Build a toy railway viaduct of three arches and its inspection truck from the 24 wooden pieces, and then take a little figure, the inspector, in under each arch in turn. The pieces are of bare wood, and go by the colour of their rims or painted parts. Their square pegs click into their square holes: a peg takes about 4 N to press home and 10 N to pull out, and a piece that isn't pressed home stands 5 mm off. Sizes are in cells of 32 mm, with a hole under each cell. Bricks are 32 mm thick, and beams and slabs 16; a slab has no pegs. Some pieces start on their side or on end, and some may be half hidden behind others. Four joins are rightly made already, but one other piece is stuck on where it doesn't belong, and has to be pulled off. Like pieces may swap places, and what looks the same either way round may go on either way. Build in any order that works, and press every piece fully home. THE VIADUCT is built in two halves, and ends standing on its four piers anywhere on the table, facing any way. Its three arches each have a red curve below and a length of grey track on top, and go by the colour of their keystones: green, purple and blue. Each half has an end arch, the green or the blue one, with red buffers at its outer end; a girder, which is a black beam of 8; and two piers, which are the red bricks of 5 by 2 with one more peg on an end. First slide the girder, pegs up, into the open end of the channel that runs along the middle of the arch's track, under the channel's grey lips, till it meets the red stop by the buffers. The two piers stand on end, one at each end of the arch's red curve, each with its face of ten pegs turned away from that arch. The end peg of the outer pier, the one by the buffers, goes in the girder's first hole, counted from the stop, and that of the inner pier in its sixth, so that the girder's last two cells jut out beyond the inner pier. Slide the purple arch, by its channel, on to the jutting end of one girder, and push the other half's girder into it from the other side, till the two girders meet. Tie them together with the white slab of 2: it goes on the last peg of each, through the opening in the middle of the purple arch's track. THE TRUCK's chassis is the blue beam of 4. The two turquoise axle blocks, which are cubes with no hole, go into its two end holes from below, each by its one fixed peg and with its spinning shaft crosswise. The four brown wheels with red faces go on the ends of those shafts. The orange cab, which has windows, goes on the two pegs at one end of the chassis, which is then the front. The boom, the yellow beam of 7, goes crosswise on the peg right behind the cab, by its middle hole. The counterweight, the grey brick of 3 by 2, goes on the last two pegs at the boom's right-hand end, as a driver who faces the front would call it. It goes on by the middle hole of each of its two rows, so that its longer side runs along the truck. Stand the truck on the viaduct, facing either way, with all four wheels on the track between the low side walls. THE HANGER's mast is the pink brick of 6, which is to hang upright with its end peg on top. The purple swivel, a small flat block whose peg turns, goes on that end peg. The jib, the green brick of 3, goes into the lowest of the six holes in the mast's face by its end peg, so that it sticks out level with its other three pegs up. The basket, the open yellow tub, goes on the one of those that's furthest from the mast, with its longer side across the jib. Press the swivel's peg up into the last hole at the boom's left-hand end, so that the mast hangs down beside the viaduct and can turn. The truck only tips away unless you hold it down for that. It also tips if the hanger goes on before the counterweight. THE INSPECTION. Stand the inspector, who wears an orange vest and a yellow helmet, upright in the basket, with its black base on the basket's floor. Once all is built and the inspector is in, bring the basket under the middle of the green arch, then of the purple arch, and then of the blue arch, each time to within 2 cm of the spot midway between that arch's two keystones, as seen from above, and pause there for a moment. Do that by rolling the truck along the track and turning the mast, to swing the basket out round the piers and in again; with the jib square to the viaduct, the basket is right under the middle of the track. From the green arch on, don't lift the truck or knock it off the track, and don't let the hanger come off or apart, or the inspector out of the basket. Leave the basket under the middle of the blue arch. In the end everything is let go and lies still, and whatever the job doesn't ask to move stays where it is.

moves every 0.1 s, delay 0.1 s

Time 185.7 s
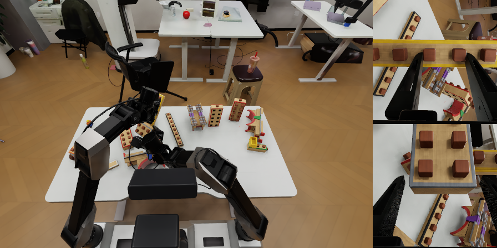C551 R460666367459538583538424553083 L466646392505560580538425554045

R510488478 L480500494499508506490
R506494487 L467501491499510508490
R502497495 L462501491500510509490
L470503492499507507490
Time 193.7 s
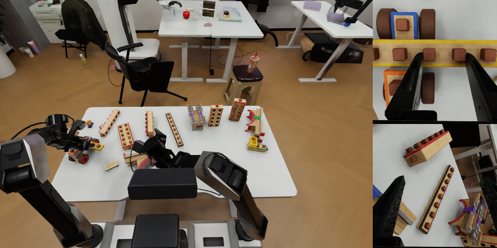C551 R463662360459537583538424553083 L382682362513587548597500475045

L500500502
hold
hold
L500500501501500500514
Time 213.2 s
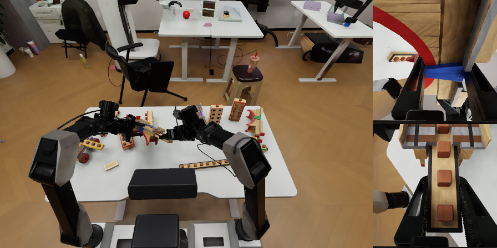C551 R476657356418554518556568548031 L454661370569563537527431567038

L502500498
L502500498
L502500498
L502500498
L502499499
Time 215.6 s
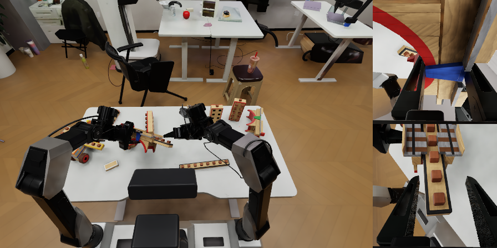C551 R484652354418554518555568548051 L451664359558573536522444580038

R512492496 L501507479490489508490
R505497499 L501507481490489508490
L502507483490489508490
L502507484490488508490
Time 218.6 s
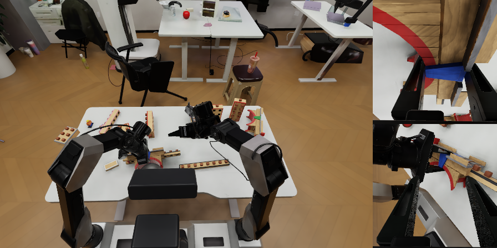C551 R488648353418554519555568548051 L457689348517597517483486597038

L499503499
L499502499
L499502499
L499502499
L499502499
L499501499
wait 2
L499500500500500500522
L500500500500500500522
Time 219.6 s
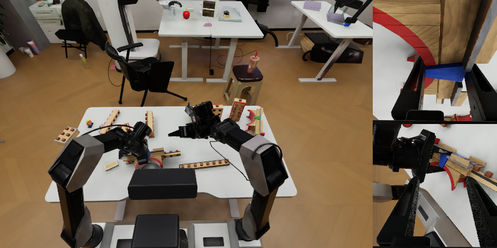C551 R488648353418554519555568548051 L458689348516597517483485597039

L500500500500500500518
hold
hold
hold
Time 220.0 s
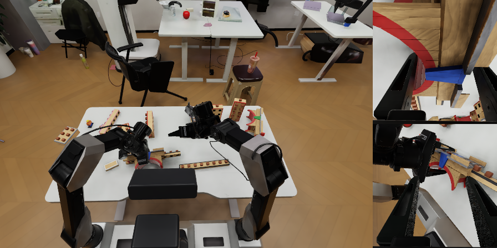C551 R488648353418554519555568548051 L457690348516597517483486597058

hold
R497503499496503499508 L500496499
R495505499493506499508 L499494499
R492508498489509500505 L498490498
R489508497487512500500 L499486498
R488509497487512499500 L499485498
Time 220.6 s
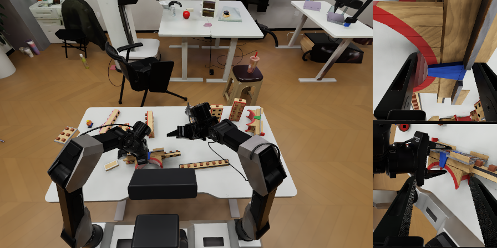C551 R487651353421557521561573532058 L457688347515597516483487598058

R488509497487511499500 L498485498
R488509497487512500500 L497485497
R488508497487512500500 L497485497
R488508496487512500500 L494484497503501501500
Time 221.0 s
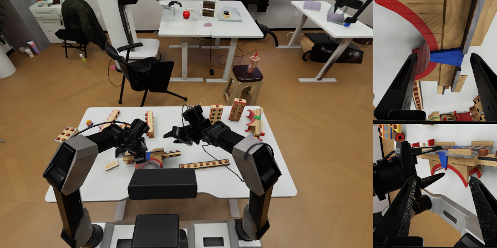C551 R483655352426563523566575504058 L456682346515597516483486598058

R488508497487512499500 L491484497504501501500
R488508497487512499500 L488484495504501502500
R487508497487512500500 L485485494505501502500
R487508497487512500500 L483485493505502502500
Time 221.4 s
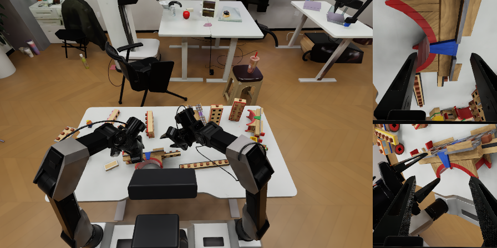C551 R479659351431569523565572477058 L453676344514597521485481597058

R488508497487512500500 L482484493506502503500
R488507497487512499500 L483485494506502503500
R488508498487512499500 L483486493506502503500
R486507498488512500500 L482486493506501503500
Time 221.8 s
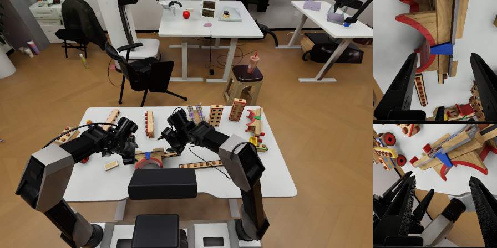C551 R476663350437575521559564451058 L447670342511595528489473596058

R487508498487512500500 L482485492506502503500
R487508497487512500500 L484487493505502502500
R487507498487513500500 L486489494504501502500
R487507497487512499500 L491494497
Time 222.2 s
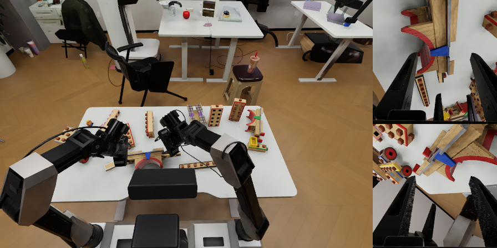C551 R471667349442580516546549426058 L440664339508593536493464593058

R487507498487512499500 L496498498
R487508499488512500500
R487508499488512500500
R487508498487512500500
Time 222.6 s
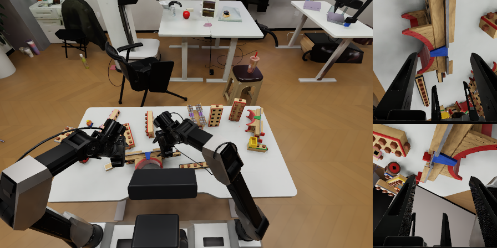C551 R467671348446584511532532411058 L439664339508593537493464593058

R487507498488511500500
R491504499493507500500
R492503499497503500500
R493503499497503500500
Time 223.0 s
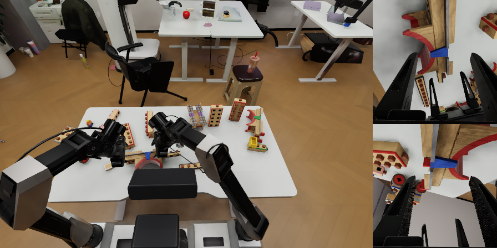C551 R464674347449585506522520405058 L439664339508593537494464593058

R493504499497503501500
R493506499498502501500
R493505499498502500500
R494505498498502500500
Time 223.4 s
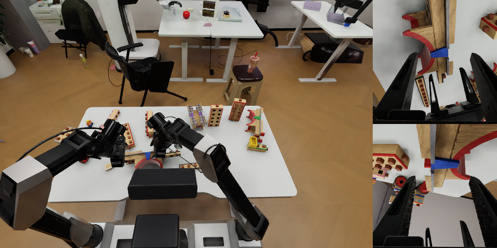C551 R462675347448586505518517403058 L439664339507593537494464593058

R495503499
R498499500
R498498499
R499498499
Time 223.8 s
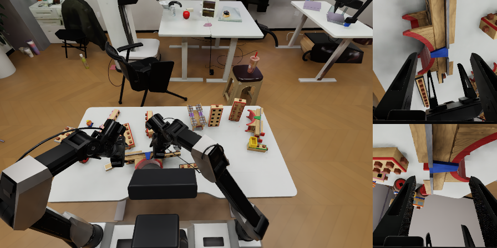C551 R461677347449586505517515403058 L439664339507593537494464593058

R499498499
hold
hold
hold
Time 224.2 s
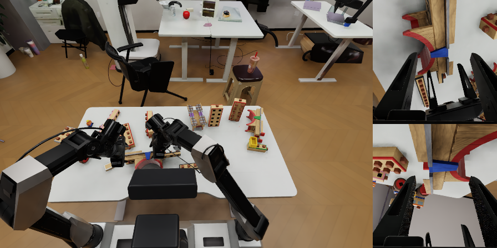C551 R461676347449586505517515403058 L439664339507593537494464593058

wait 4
R498506500
R495512500
R493518500
R493519500
R494517500
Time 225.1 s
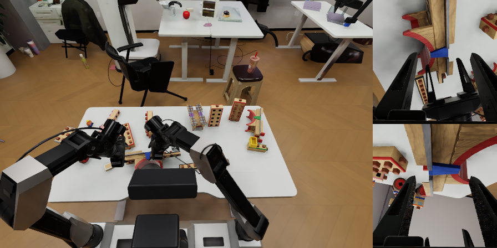C551 R459680347447585505517516403058 L439664339507593537494464593058

R495514500
R495511501
R496511501
R497510500
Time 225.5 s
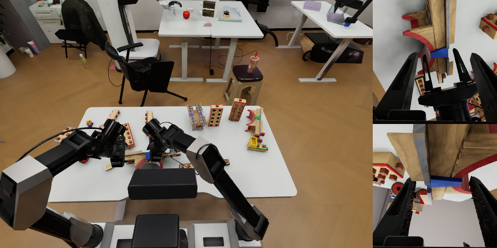C551 R456684347448585505517516403058 L439664339507593537494464593058

R498508500
R497508500
R497509501
R498508500
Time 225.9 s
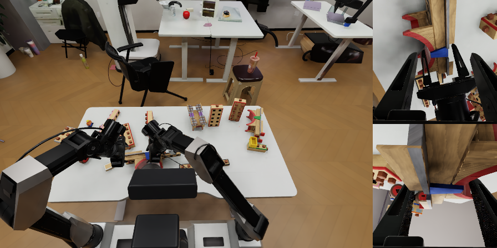C551 R455686347448585505517516403058 L439664339507593537494464593058

R499506500499501498460
R500503500500501499460
R499502501500500500460
R500501500500500500463
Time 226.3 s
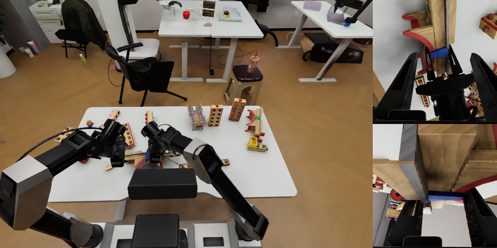C551 R455688347449586505516515402038 L439664339507593537494464593058

R500501500500500500463
R500501500500500500463
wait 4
R500498500 L504494505503504501507
R501495499 L507488511505508501507
R503490498 L513480518508512501500
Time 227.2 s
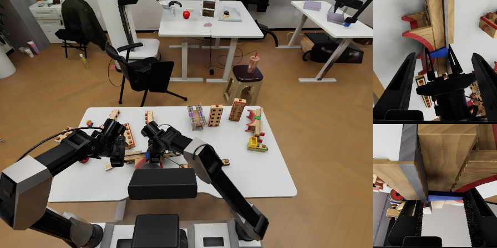C551 R455688347449586505516515402038 L439663339507592538498462592063

R504486497 L515476521509515502500
R505482497 L518475522510516503500
R505479498 L519475523510516503500
R507476499502498502490 L522478524509516503500
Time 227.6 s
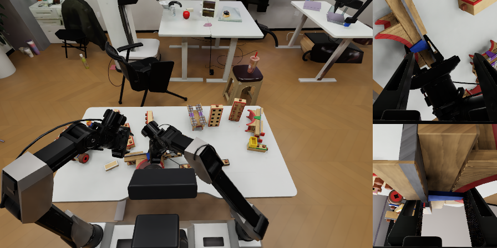C551 R457686345451587503516513402038 L445653349513587549522450584064

R510476499502497503490 L524480526509516503500
R507481501501498503490 L517489517505510501500
R511483502501498502490 L517491518505510501500
R514483500501496502490 L521489522507514503500
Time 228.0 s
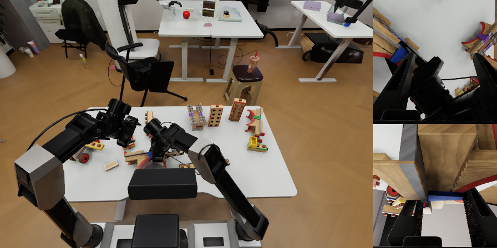C551 R460682344450587502520513403038 L451648356517583553537445575064

R512485500501498502490 L517491518505509501500
R513483500501498502490 L510492519506508503500
R516484498501495502490 L505488524509512507500
R519483498501495502490 L494482528512509509500
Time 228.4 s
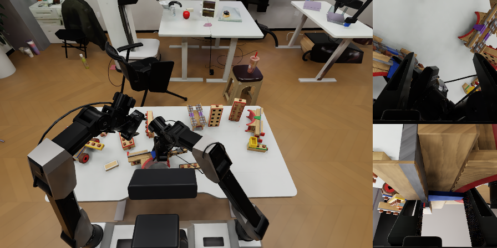C551 R465679344450587499525513404038 L455644364521579557553442562064

R519482499501496502490 L482482527512505510500
R513485500 L484487517508502507500
R510487500501499502490 L482488516507501507500
R510488499501497502490 L476487518509502511500
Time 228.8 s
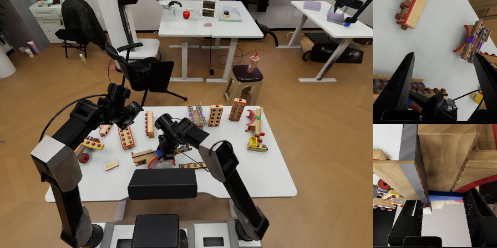C551 R471676343450586496530513406038 L450638372516574566565442549064

R509488499501498502490 L479490516507501509500
R505490501 L485499518505502510500
R502491501 L486506524506504514500
R500492501 L494520526504504515500
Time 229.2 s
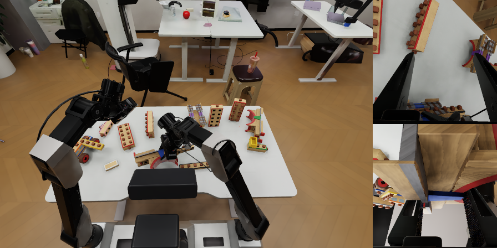C551 R473675343450586495532513406038 L442636379506569572577451541064

R500492501 L502528524501505513500
R500492501 L506528518499505510500
R500492501 L509529515499505509500
R501493501 L512531513500506510500
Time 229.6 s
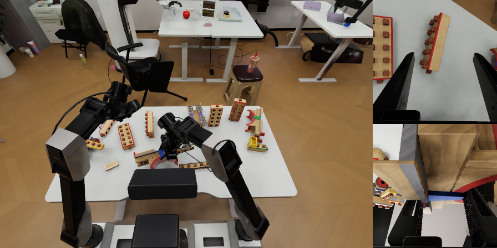C551 R473674343450586495532513406038 L440646387498569572587465536064

R500495501 L513534513499506510500
R500498500 L509524508499504506500
L510525507499504506500
L511528507499505508500
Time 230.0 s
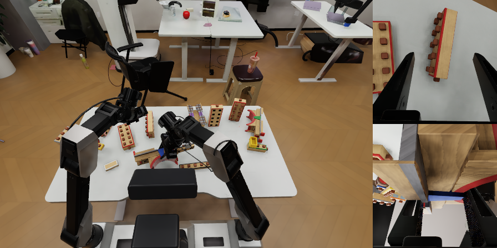C551 R473673343449586496532514406038 L443657391494570571592477530064

L515533507499506509500
L510527504498504506500
L510525502498504505500
L509524503500504506500
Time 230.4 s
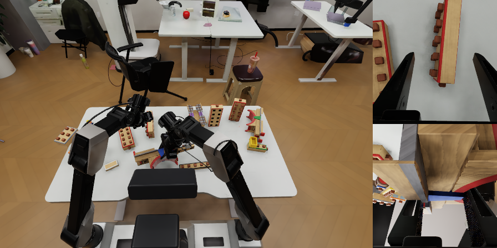C551 R473673343449586496532514406038 L446668394491571570596488525064

L510525503500504506500
L509526501498504505500
L507517502499503503500
L505512503500502502500
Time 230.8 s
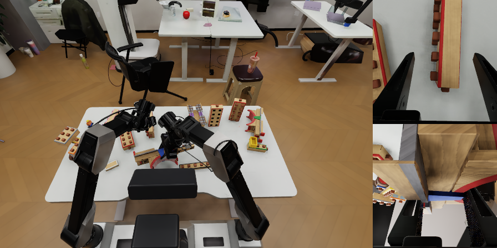C551 R473673343449586496532514406038 L449676395489571570598495520064

L504510504500502502500
L504509503
L504509503500501501500
L504507503
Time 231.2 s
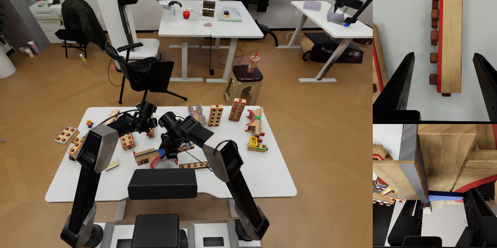C551 R473673343449586496532514406038 L449680396489571569598498518064

L504507503500501501500
L504507503
L504505502501501501500
L504501502
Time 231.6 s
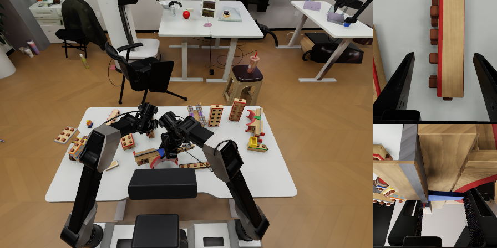C551 R473673343449586496532514406038 L449683396488572569598500518064

L503500501
L503499501
L503499501
L502499501
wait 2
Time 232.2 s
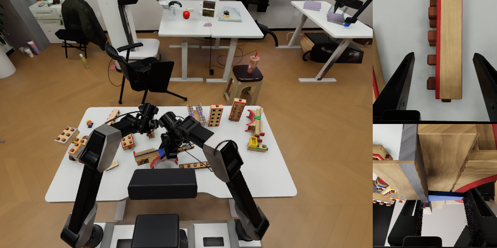C551 R473673343449586496532514406038 L450683397488571570599500517064

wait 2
L500504504
L499509509
L498514513
L497515514
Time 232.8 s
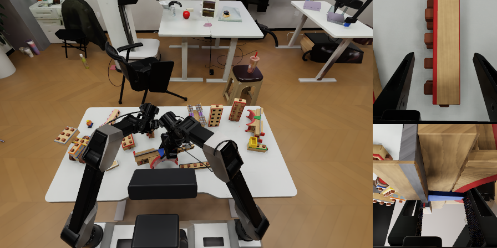C551 R473673343449586496532514406038 L450685399488571570599500516064

L496512512499500499500
L497509510
L497506509
L498506507
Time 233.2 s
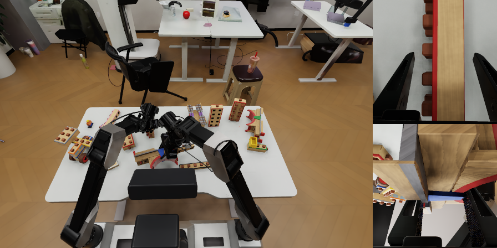C551 R473673343449586496532514406038 L450690403489571569599500516064

L497506506
L497504505
L498503506
L498504506
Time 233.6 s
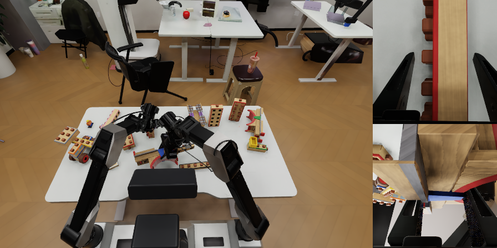C551 R473673343449586496532514406038 L449692405489571569599500516064

L498505505
L497503503500500500460
L498500502500500500460
L498499501500500500460
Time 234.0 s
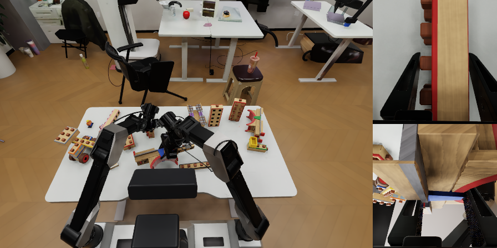C551 R473673343449586496532514406038 L449693406489571569599500516047

L499499500500500500460
L499499500500500500460
L499499500500500500460
hold
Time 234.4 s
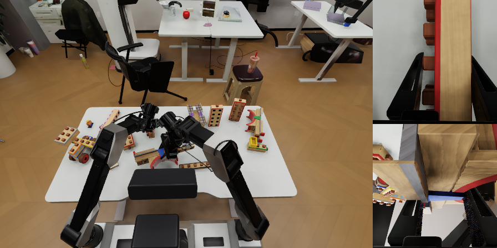C551 R473673343449586496532514406038 L449693406489571569599500516043

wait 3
R507495496504497500490 L499495500
R514489492508495500490 L500489500
R522483487512493500490 L501481499500500498490
R526480484515491501490 L504474499500500496490
R518488488509495500490 L503478501501500497490
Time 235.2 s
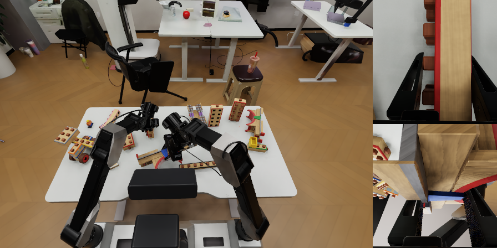C551 R479669340448585502540527412038 L449691405489574567599501515043

R516489490509496501490 L506481498500500494490
R518490491514493501490 L508486491496500491490
R520487489516492501490 L508486489495500490490
R516483492517492503490 L508484491496500489490
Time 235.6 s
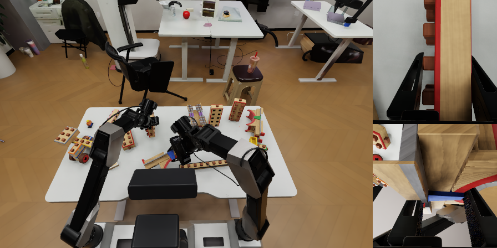C551 R487664336446583512547541422038 L451687402496578563599492515043

R511484497516492504490 L508486490496499490490
R509485499516493504490 L507487489495499490490
R506484502517494504490 L509488489495500489490
R505483502517493504490 L508487490496500489490
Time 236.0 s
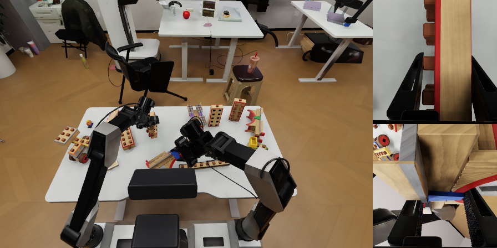C551 R490658335438575523552561440038 L455684398508583556596479517043

R504482503517493504490 L507487490495500490490
R503482504516494504490 L507488488494500490490
R503481505517494504490 L508488490495499490490
R503480505517494505490 L508489489495499490490
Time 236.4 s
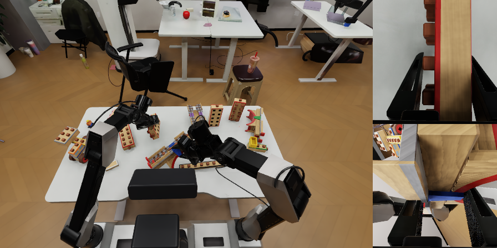C551 R492651335431565532553575462038 L458682393520585548592467519043

R503481504517494505490 L509488489495500490490
R503481504517493504490 L508488488495500490490
R503482504517493504490 L508489489495500489490
R503481505517494505490 L507489489495500489490
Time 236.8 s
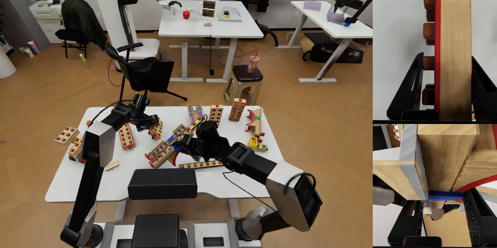C551 R492643337422550538550586490038 L462679387534585540586454523043

R503482505517494504490 L507489490495499490490
R503482505518494504490 L508489489495499490490
R502482505518494504490 L509488488495500489490
R502483504517494504490 L508488489495500489490
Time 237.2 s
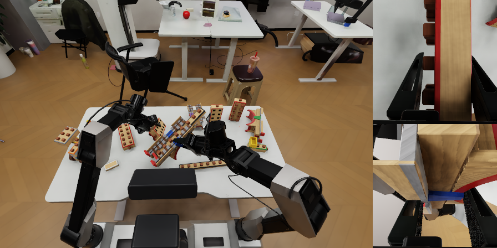C551 R493637338416537540545588512038 L465677383545583533579446528043

R501483505517494504490 L508489490495500490490
R501484507517494503490 L508489489495500490490
R498487510517494503490 L509489489495500490490
R495489513517494503490 L508489489495500490490
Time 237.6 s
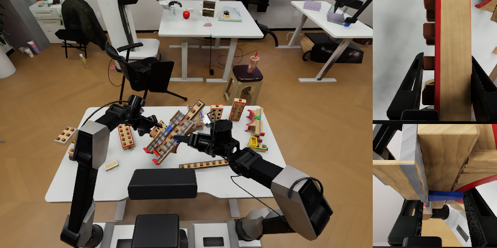C551 R493631339410523538538585538038 L468674378557578526571438533043

R491497518517494502490 L508489489495500489490
R488501522517493501490 L508489488494500489490
R487506523514494501490 L505487489496500492490
R488508522511496501490 L504487491499500495490
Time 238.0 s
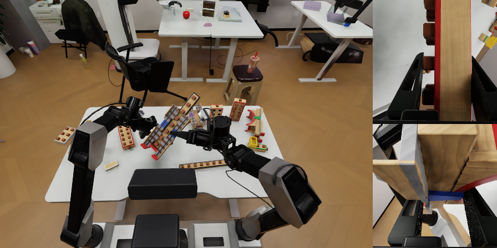C551 R489629344406511532529574560038 L472672374567572519562432539043

R490506518510497501490 L503486493500500497490
R493504514507498501490 L503489495
R494502512506498501490 L503491496500500498490
R495501510506498500490 L503492497
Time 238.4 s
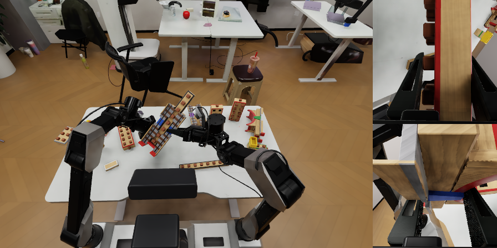C551 R485632350404506527524567570038 L472669371569570519559430541043

R496501509505499500490 L502492497
R496501508504499501490 L502492497
R496501508505499501490 L502492497
R496502509505499501490 L503493496
